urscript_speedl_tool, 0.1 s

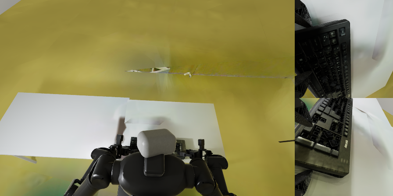R 310 1329 360, -64 66 38, 77 57 30, 92. L -57 1331 380, 67 66 34, 74 -56 -37, 92. Camera 1378, 2 83 56, 100 -3 0

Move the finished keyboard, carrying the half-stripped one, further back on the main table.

speedl(in_tool([0.052, 0.009, 0.024, 0.01, 0.03, -0.02]), a=5) # right
rq_move(0) # right
speedl(in_tool([0.052, -0.025, 0.008, 0.00, 0.03, 0.02]), a=5) # left
rq_move(0) # left
